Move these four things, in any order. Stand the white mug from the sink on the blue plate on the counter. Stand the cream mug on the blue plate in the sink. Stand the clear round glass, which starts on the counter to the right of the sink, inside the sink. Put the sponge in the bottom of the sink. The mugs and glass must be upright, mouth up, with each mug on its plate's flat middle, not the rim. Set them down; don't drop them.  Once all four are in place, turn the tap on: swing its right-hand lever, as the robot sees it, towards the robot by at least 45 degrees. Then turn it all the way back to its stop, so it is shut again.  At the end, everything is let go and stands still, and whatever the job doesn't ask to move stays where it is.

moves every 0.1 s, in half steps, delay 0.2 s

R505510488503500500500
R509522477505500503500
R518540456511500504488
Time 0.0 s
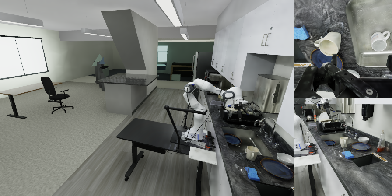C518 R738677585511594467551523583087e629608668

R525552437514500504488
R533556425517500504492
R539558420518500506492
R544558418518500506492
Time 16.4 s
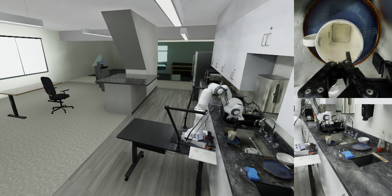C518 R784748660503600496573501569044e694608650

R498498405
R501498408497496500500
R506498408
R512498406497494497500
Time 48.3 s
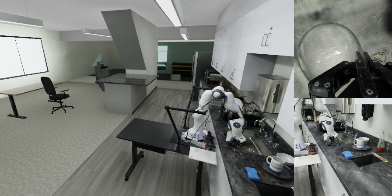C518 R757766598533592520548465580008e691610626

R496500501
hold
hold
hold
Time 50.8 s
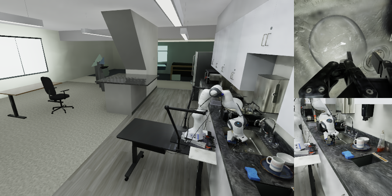C518 R753755591531592522541465584040e684607629

R469462451493472501500
R475468443490464501500
R484474453492470499500
R485470442492466499500
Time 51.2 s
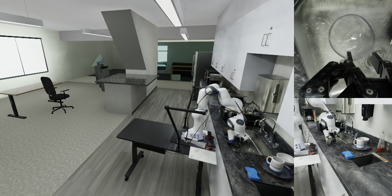C518 R747748582527594523529470591040e678604632

R484468435492460499500
R489474447493468498500
R488476437493466498500
R486480428492460499500
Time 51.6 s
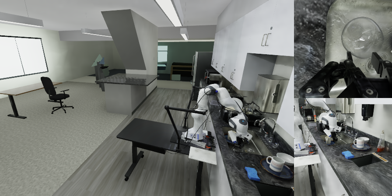C518 R743744573523595523513474596040e676604630

R492488444493468501500
R491486434492466499500
R490486430492462499500
R495490444494468500500
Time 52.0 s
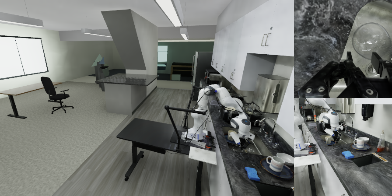C518 R740741564519596522498478598040e676605628

R493488436494466500506
R490488427492462499506
R487488414492456499509
R486488407489454499505
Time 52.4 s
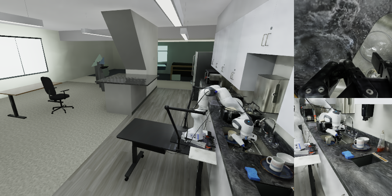C518 R737739554515597521482482597046e677606624

R485490402489452499509
R488492403490452501505
R488494403492452499509
R491494403492450499505
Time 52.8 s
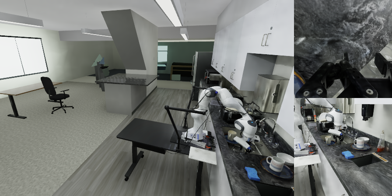C518 R732736541510598517461488591055e678609619

R490496401492450499508
R491496400489450499505
R493496401489450499509
R494494403489450499500
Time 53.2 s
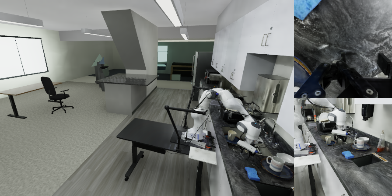C518 R727735526505599514440492580066e679612613

R494494403492450499509
R494494400492452499506
R494494400492452499508
R497496403490452498500
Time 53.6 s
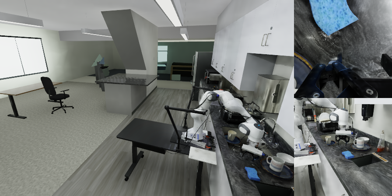C518 R723734513502600509423496564075e680616607

R505498428493464498500
R511500438495468497505
R513498447496470498505
R515498450496472498500
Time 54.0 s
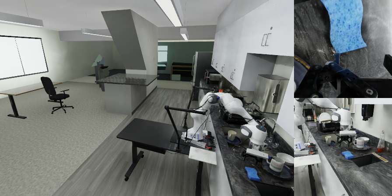C518 R719733501500600505413498549081e680620601

R515498456496476498500
R518498466497480497500
R521500472497484497500
R522500476499484496500
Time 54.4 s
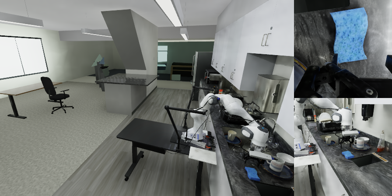C518 R717732494499600502408498539085e680622598

R522500479499486496500
R522498479499486496500
R522498479499486496500
R523498481499486496500
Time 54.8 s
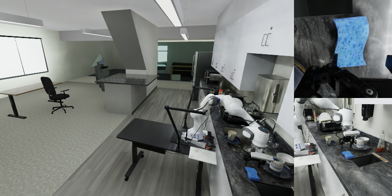C518 R716732491498600501406498535085e680624597

R525500486499490496500
R526502491499492496500
R527502495500494494500
R529500497500494494500
